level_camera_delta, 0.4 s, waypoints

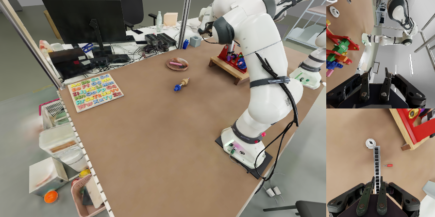R 841 536 1348, -23 97 -6, -97 -23 2, 20. L 609 291 987, 96 7 -27, 11 -98 14, 46. Camera 669, 5 76 65, 100 -7 0

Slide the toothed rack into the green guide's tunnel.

R491430457493530526480 L546454545473466512501
